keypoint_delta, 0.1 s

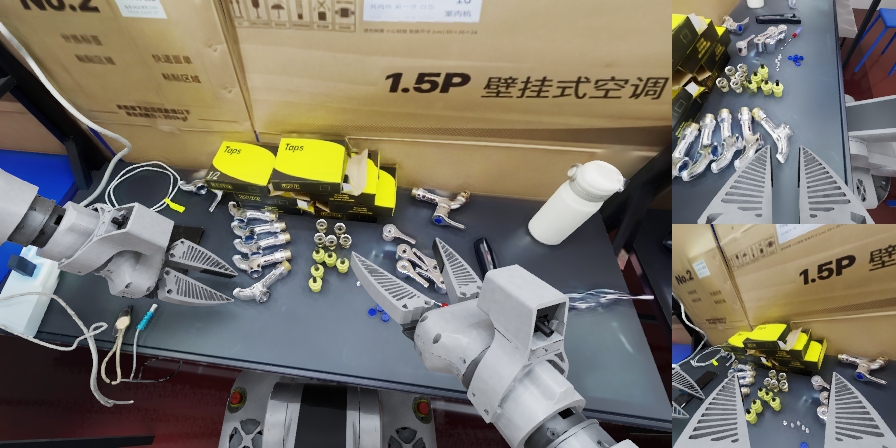R 78 396 200, -36 39 85, 93 24 29, 119. L -196 501 197, 57 82 2, 2 0 -100, 36. Camera 562, -2 85 53, 100 2 0

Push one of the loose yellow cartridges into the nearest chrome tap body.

R459533506492521480488497504 L500500500500500496500500505
